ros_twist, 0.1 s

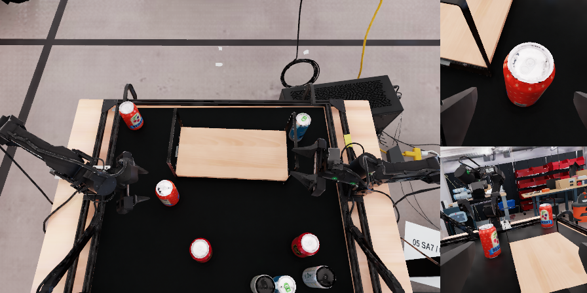R 29 -222 208, 22 97 9, 96 -20 -17, 80. L -33 240 158, 12 -69 -72, -99 -16 0, 80. Camera -306 -10 1045, 42 2 -91, 1 -100 -1

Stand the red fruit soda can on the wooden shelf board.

right_twist: {linear: {x: 0.000, y: 0.000, z: 0.000}, angular: {x: 0.00, y: 0.00, z: 0.00}}
right_gripper: {position: 0.080}
left_twist: {linear: {x: -0.024, y: -0.058, z: -0.057}, angular: {x: -0.07, y: 0.04, z: -0.01}}
left_gripper: {position: 0.080}
